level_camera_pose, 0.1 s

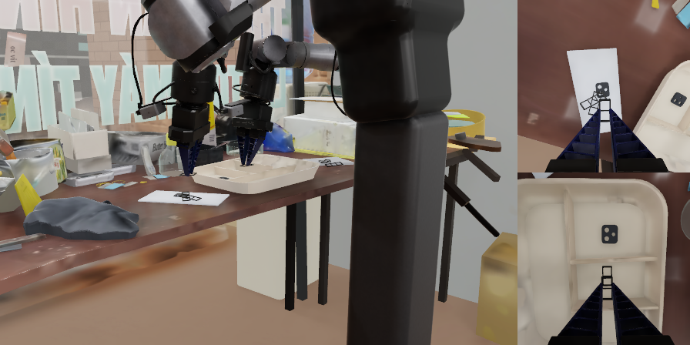R -33 244 1264, -20 96 -21, -74 0 68, 15. L -151 224 1052, -15 98 16, 29 -11 95, 15. Camera 285, 0 21 98, 100 0 0
R492561566480596479426500568015 L462556513485598516529489595015

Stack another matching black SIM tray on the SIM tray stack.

R490564564480596479426500568009 L462556513485598516529489595009
